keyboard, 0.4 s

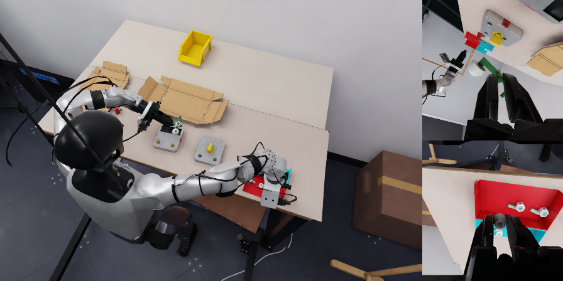R 208 857 321, 18 98 7, -94 15 29, 15. L -147 802 542, 83 50 -27, 5 41 91, 8. Camera 937, 0 86 50, 100 0 0

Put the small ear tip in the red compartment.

R> d5 f6 w2 i1 l3 x15 L> x8
